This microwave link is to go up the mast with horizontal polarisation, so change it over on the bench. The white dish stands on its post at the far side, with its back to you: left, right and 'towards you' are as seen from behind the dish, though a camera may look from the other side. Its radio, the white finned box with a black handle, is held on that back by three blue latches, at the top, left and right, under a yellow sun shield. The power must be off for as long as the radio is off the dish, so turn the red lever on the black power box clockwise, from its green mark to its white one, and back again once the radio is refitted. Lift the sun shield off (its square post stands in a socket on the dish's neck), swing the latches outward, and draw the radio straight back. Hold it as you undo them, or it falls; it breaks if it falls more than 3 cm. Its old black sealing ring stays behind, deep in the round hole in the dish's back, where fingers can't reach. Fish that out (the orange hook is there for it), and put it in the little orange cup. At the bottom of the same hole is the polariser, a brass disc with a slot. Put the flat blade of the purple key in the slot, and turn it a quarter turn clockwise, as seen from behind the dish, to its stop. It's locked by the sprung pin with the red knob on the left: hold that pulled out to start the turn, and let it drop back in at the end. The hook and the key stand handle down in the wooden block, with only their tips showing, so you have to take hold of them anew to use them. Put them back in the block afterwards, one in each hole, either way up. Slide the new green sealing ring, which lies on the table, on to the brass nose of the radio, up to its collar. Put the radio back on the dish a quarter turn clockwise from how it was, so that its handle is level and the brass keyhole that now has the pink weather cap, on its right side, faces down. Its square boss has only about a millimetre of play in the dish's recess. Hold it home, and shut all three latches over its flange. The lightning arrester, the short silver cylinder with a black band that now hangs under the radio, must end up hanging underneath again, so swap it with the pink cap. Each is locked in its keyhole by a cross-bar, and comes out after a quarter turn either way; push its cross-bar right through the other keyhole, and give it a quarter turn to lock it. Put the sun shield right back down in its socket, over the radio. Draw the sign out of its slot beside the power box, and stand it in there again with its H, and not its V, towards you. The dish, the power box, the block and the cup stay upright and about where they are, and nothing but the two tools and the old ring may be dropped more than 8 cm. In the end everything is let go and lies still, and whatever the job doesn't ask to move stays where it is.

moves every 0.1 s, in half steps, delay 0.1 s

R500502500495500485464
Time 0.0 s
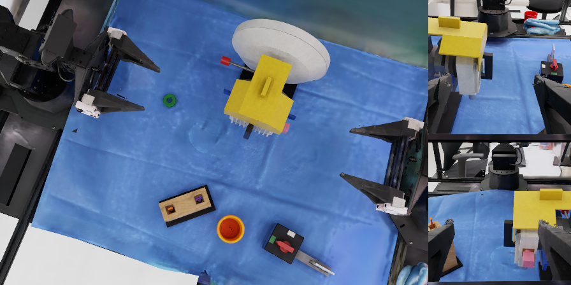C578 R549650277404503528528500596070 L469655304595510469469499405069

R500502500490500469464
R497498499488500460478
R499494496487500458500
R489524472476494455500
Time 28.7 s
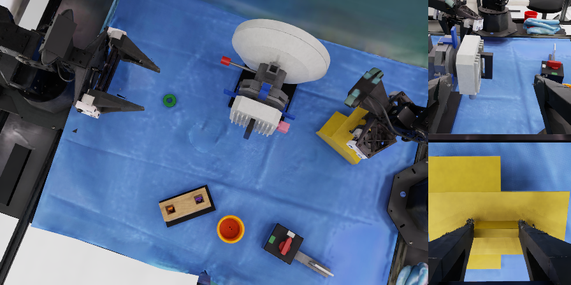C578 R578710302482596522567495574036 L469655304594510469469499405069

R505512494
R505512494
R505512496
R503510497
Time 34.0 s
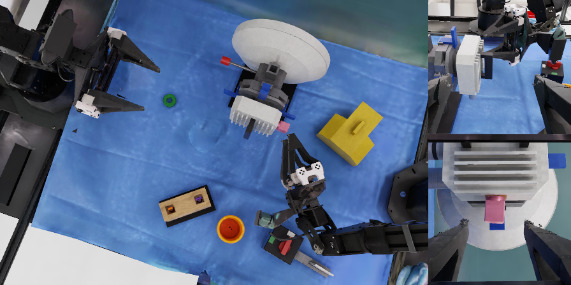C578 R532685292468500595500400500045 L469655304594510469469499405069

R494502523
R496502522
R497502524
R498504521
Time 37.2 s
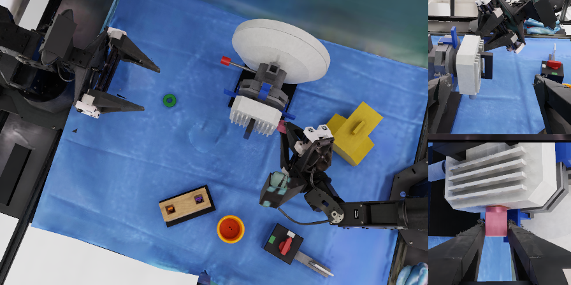C578 R531686296464547580522420556017 L469655304594510469469499405069

R497498499456500520490
R497498499455500518490
R497498497455500518490
R497498499456500520490
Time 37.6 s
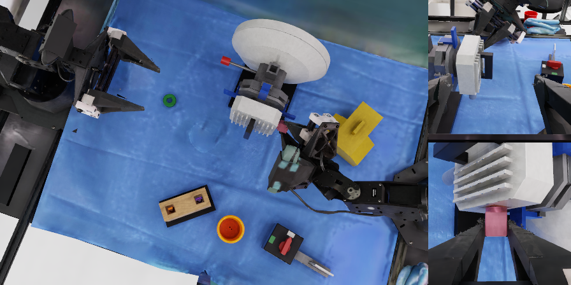C578 R531686296459560568529438573017 L469655304594510469469499405069

R497496499456500520490
R495498497456500520490
R495496497456500520490
R497498499454502521490
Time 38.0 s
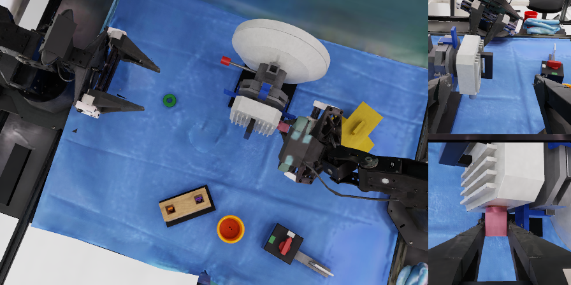C578 R531686296451572548533464587017 L469655304594510469469499405069

R496496501455504523490
R496498499453504523490
R496496499453504523490
R494498500467506516490
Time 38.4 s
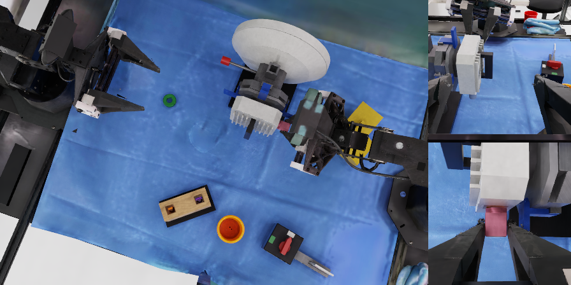C578 R531686296443577528535491593017 L469655304594510469469499405069

R494498500482508510490
R499498498493504504490
R503500497
R509500495
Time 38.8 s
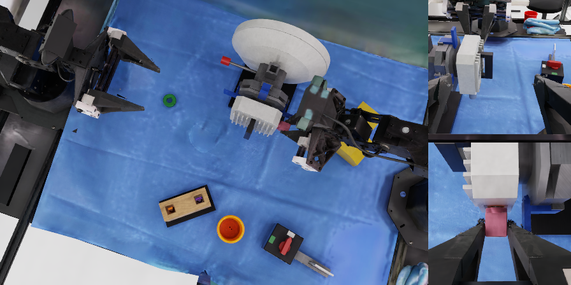C578 R531686296441577524538500593017 L469655304594510469469499405069

R511502495
R505500496
hold
hold
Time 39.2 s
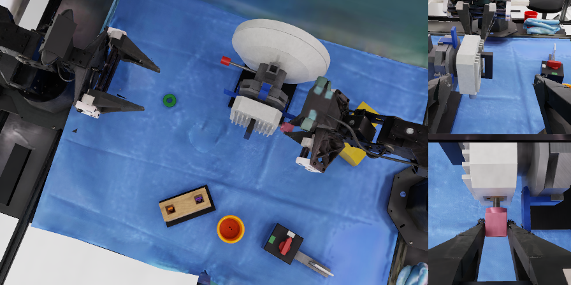C578 R533686295441577524538500592017 L469655304594510469469499405069

hold
hold
hold
hold
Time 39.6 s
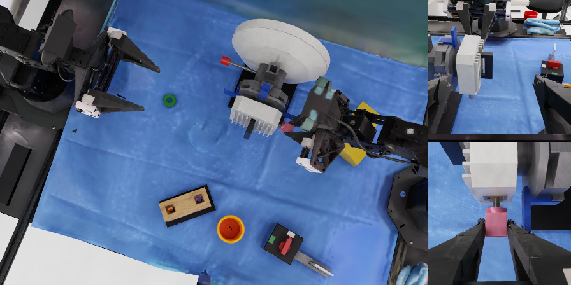C578 R533686295441577524538501593017 L469655304594510469469499405069

hold
hold
R511500495
R522498491
R527488473492506500490
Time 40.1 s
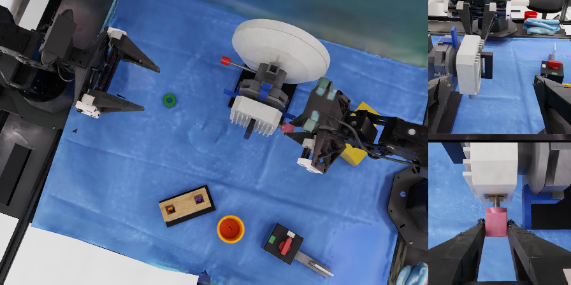C578 R534686295440577524538501593017 L469655304594510469469499405069

R527480454480514502490
R503460428463530501490
R477448407449538499490
R457448394450544493490
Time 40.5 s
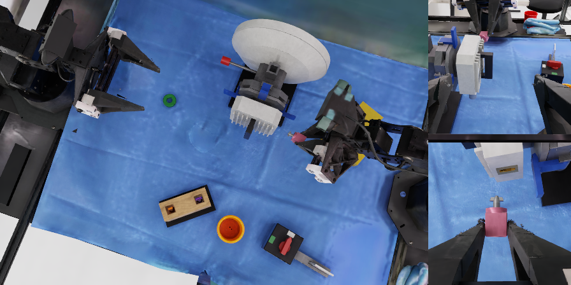C578 R536680284443580518555520581017 L469655304594510469469499405069

R449458390450548486490
R451502402459554471490
R452538414467560460490
R463566440480566456490
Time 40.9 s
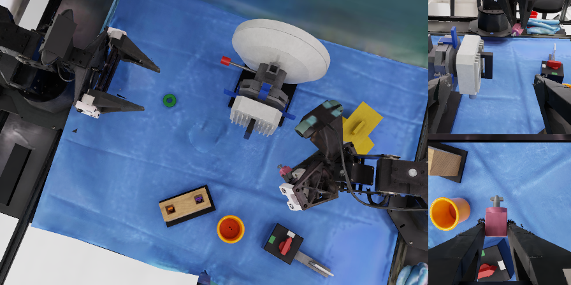C578 R528679267461591512584530546017 L469655304594510469469499405069

R473580460488568455490
R483582486499572456490
R492582502506576458490
R502576518515578462490
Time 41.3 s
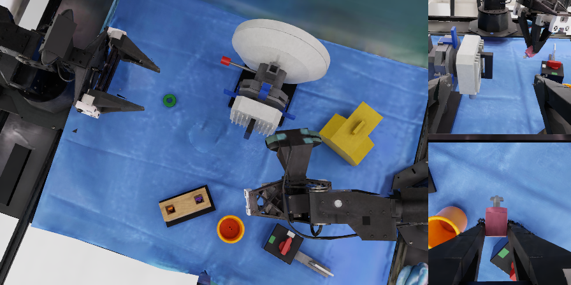C578 R525692263490598517599510506017 L469655304594510469469499405069

R506572527523578466490
R511566534530578468490
R515562541533578471490
R516560545540578473490
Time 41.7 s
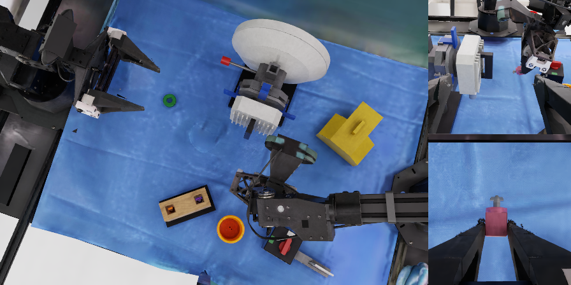C578 R527707268525593527586491450017 L469655304594510469469499405069

R517556549547578475490
R516556545542562479490
R514554540536548482490
R508544525522528491490
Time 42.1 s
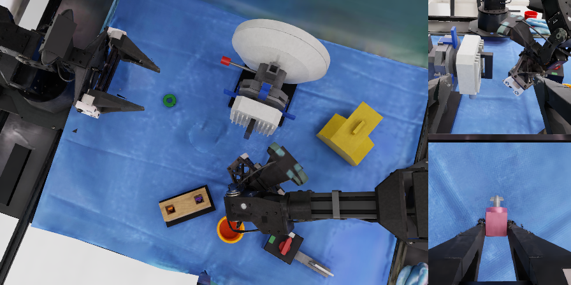C578 R530719274549581534559498419017 L469655304594510469469499405069

R505534515511512495490
R500514508506504498490
R500500506
R502498508
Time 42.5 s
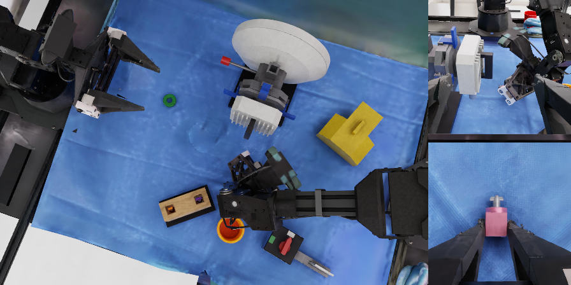C578 R530723275552578534555500416017 L469655304594510469469499405069

R502498506
R500498508
R500498506
R501500504
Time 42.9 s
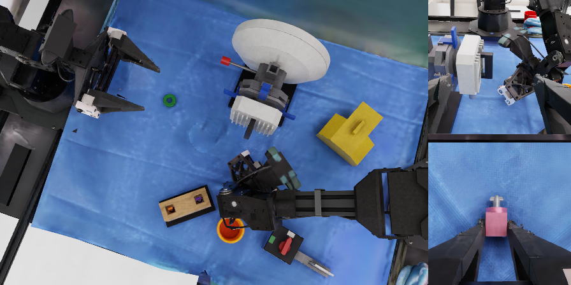C578 R530723276552578535554501416017 L469655304594510469469499405069

hold
hold
hold
hold
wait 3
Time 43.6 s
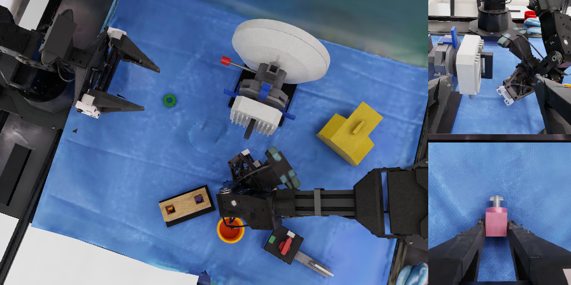C578 R530723276552578535554501416017 L469655304594510469469499405069

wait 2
R502500499500500500520 L500502500505500515460
R499500498500498500520 L500502500510500532460
R500498500500500500515 L503500501515500541471
L504500501516500545490
